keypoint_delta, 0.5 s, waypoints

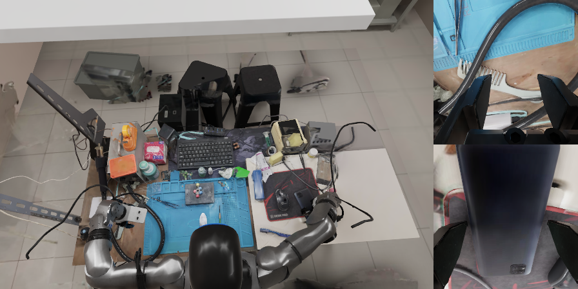R 382 1009 188, -3 100 0, -94 -3 -34, 81. L -327 923 140, 17 99 -3, -14 -1 -99, 47. Camera 1045, -1 90 44, 100 2 0

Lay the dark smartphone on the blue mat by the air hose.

R503504500506499501498501499 L500500501500500494501500503
